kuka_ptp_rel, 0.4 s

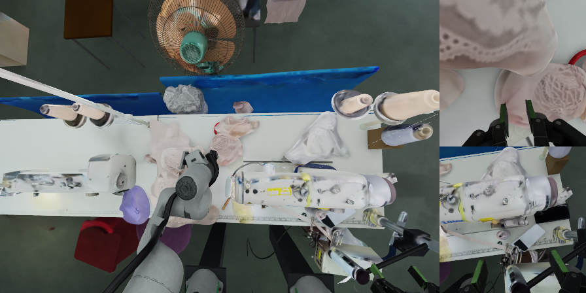R joints -4 -63 -7 -160 -4 125 -5, 348 -308 385, 47 -2 -88, -1 -100 1, 87. L joints 17 26 -20 -126 5 163 -79, 609 192 54, 21 -13 -97, 94 -23 24, 30. Camera 635 86 902, 5 10 -99, 0 -100 -10

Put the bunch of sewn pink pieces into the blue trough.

L: PTP_REL {A1 0.17, A2 0.03, A3 -0.12, A4 -0.22, A5 -0.03, A6 0.20, A7 0.25}
L: GRIP(29.7)
